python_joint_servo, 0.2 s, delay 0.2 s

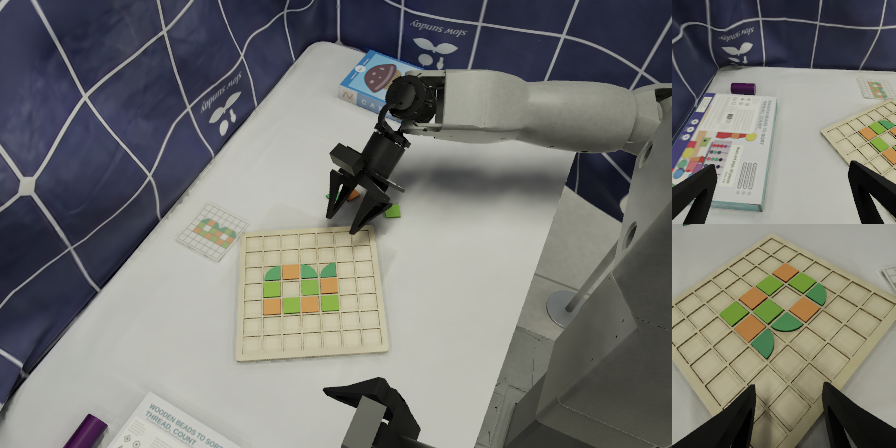R joints 1 -16 20 100 15 -28 61, 476 -1 55, 19 78 -60, 95 -29 -8, 45. L joints -45 3 19 -135 11 23 11, 353 336 177, 93 0 -36, 1 -100 1, 89. Camera 274 453 757, 24 -52 -82, -90 -43 0
right.servo_j([0.011, -0.287, 0.350, 1.738, 0.259, -0.485, 1.070])
right.gripper.move(0.045)
left.servo_j([-0.780, 0.051, 0.325, -2.350, 0.199, 0.403, 0.197])
left.gripper.move(0.089)

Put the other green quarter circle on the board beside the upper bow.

finish()
